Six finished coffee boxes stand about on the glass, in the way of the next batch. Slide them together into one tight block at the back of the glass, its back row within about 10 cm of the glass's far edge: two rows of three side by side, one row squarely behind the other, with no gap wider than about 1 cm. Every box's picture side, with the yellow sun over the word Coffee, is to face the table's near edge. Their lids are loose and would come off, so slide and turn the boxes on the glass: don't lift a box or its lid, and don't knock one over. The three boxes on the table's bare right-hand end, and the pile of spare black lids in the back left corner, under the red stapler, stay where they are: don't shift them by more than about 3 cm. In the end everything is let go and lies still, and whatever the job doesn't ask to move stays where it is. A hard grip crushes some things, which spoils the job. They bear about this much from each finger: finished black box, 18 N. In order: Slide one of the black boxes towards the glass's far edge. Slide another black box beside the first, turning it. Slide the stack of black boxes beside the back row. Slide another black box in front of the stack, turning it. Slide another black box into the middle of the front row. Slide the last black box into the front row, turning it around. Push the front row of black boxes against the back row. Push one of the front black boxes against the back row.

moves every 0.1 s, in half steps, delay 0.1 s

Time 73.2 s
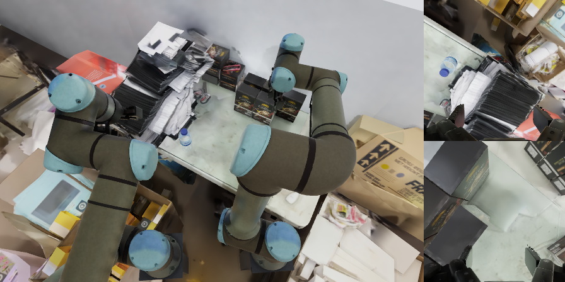C560 R566712421500600499515499401070 L429661364495589545400498492087

R499494452500446500500
R500496449500446500500
R497496448500444500500
R497498448498444501500
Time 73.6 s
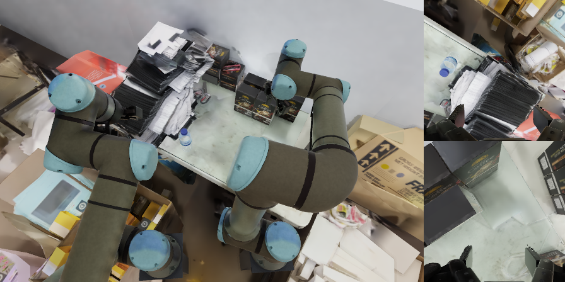C560 R566711411501600500551499414070 L429661364495589545400498492087

R497498446498442501500
R497500446500442500500
R497502446500442500500
R495504447500444500500
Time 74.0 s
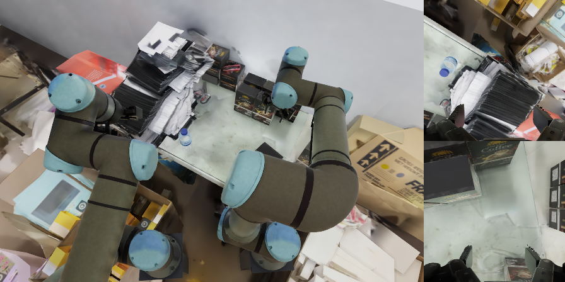C560 R565711401501600500578499438070 L429661364495589545400498492087

R495504447500444500500
R495504447500444500500
R496506449500442500500
R495508452498444501500
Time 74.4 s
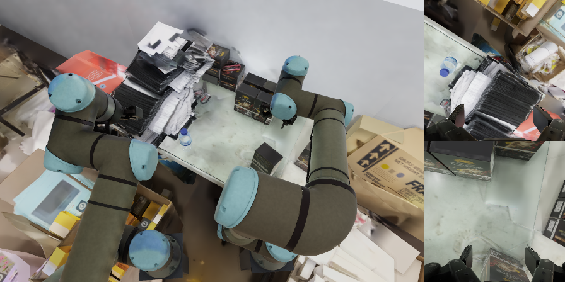C560 R564712392501600500595499470070 L429661364495589545400498492087

R492510451498446501500
R493508452500448500500
R493510452500448500500
R495510456500450500500
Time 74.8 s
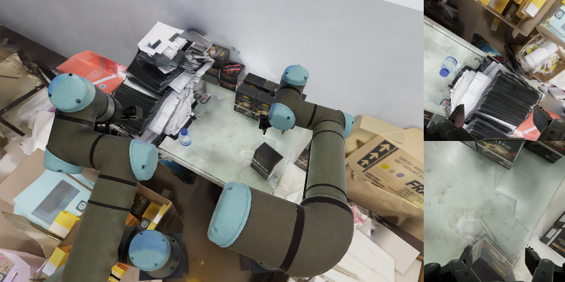C560 R563713383501600500600499504070 L429661364495589545400498492087

R494512459500452500500
R494512459500454500500
R494512463500456500500
R494512465498460501500
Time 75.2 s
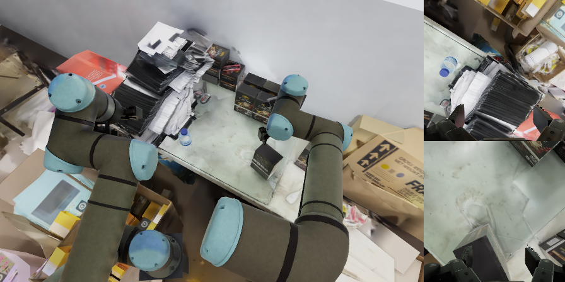C560 R562715376501600500595499531070 L429661364495589545400498492087

R493510468498464501500
R494510469500466500500
R494510474500468500500
R496510478500472500500
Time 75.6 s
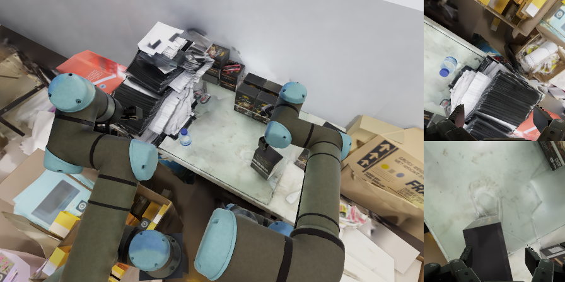C560 R560717370500600500585500553070 L429661364495589545400498492087

R497508479500476500500
R496508482500480500500
R498506486500484500500
R498506492498490501500
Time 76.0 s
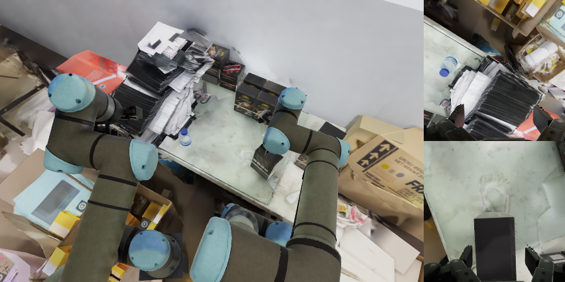C560 R560718366501600500574500567070 L429661364495589545400498492087

R499504494500494500500
R500502496
R499502498
R500500500
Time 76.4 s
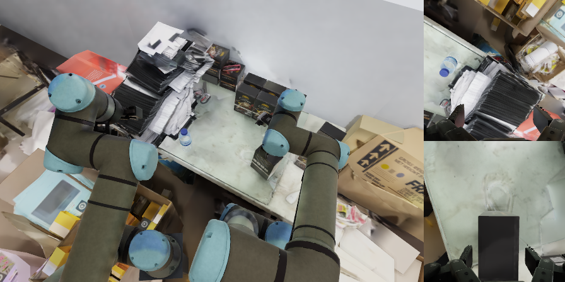C560 R559719365501600500572500570070 L429661364495589545400498492087

hold
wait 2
R502510499498500501510
R502518499498500501510
R502520499500500500510
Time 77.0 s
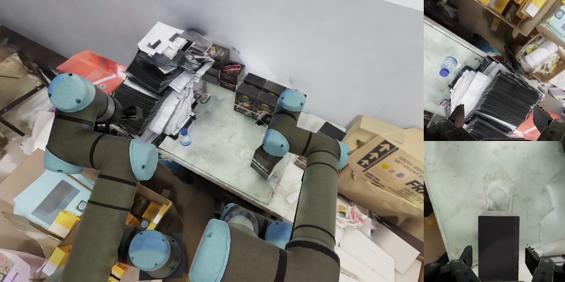C560 R559720365500600500572500570075 L429661364495589545400498492087

R500518500
R501518502
R501518502
R500516500
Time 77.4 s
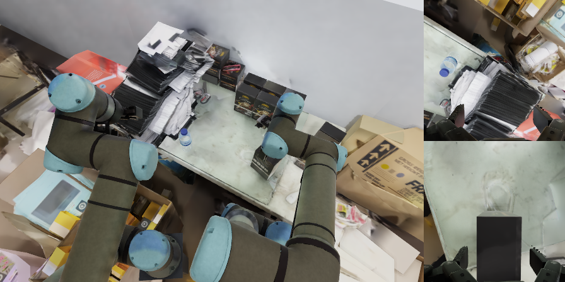C560 R560723365500600500572500570080 L429661364495589545400498492087

R500514500
R500514500
R500512500
R500512500
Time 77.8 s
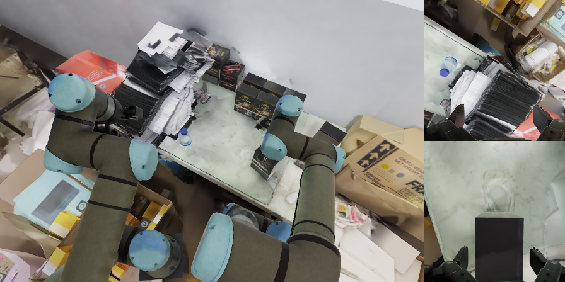C560 R560725365500600500572500570080 L429661364495589545400498492087

R500510500
R500510500
R500508500
R500508500
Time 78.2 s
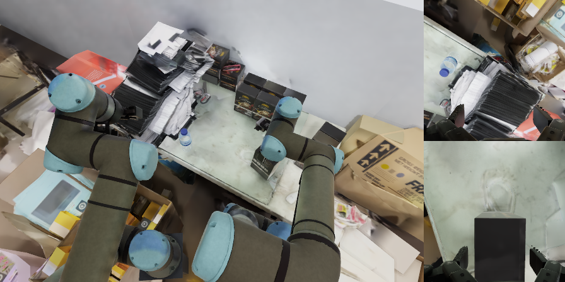C560 R560727365500600500572500570080 L429661364495589545400498492087

R500506500
R500506500
R500506500
R500506500
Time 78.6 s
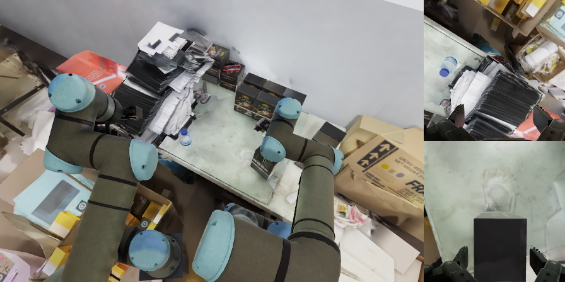C560 R560729365500600500572500570080 L429661364495589545400498492087

R500506500
R500506500
R500506500
R500506500
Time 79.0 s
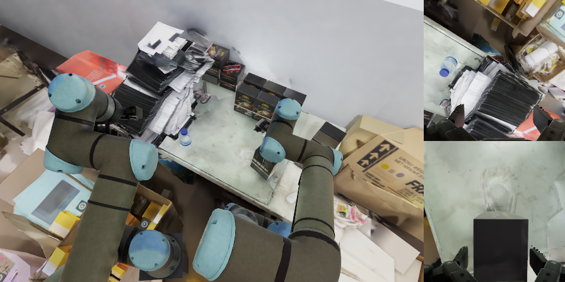C560 R559730365500600500572500570080 L429661364495589545400498492087

R500506500
R500506500
R501504502
hold
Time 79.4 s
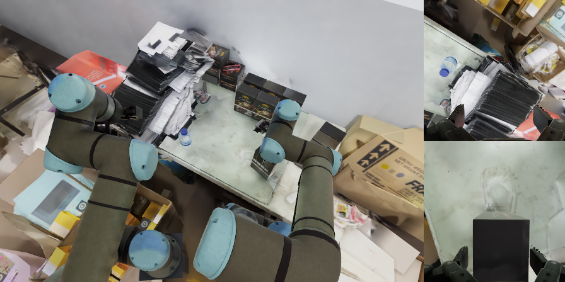C560 R559730365500600500572500570080 L429661364495589545400498492087

hold
hold
hold
R500500500500500500480
R500500500500500500480
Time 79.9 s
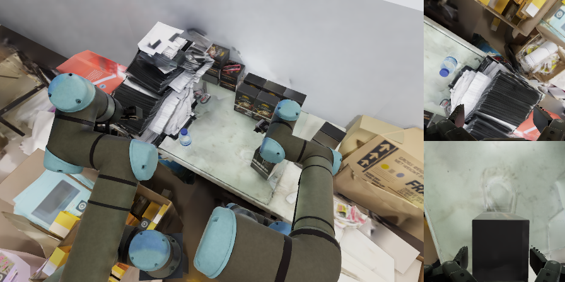C560 R560731365500600500572500570080 L429661364495589545400498492087

R500500500500500500480
hold
hold
hold
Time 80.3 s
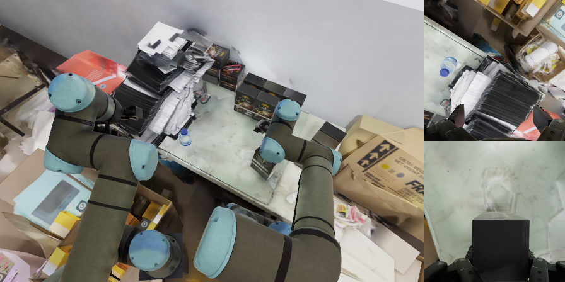C560 R560731365500600500572500570060 L429661364495589545400498492087

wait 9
R504500509500512500500
R510500515500526500500
R513500523500536500500
R515500522500536500500
R514498524501534502500
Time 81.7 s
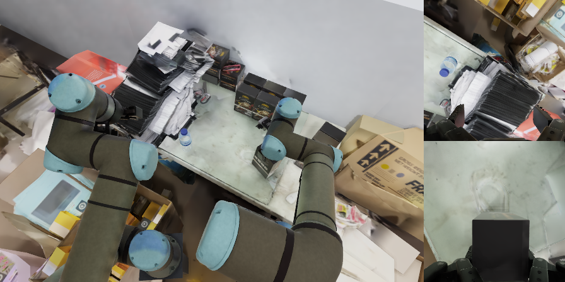C560 R561731367500600500582500558060 L429661364495589545400498492087

R514498524501534502500
R514498524500534500500
R514500524500534500500
R516500524500534500500
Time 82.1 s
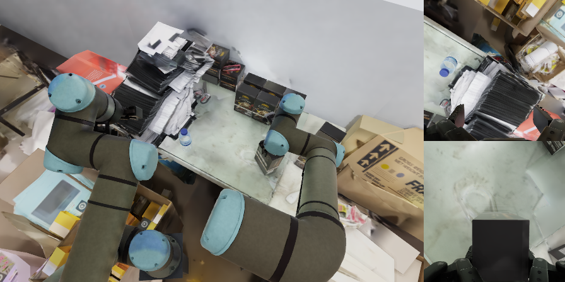C560 R563731371500600500591501541060 L429661364495589545400498492087

R514500524500534500500
R514500524500536500500
R514498524502536499500
R514498524502534499500
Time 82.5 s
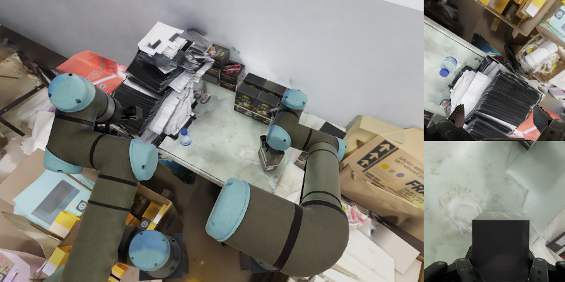C560 R566731376500600500598500518060 L429661364495589545400498492087

R514498524500534500500
R514500524500534500500
R516500524500536500500
R514500524500534500500
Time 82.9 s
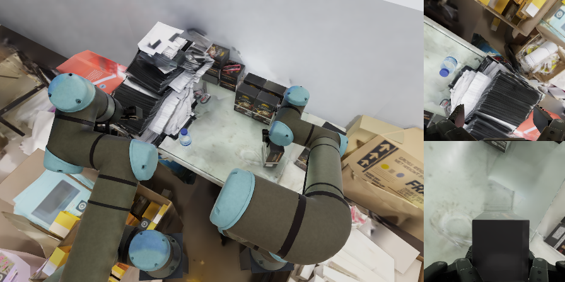C560 R568731380500600500600500496060 L429661364495589545400498492087

R516498524500534500500
R513498523500534500500
R513500523500536500500
R514500524500536500500
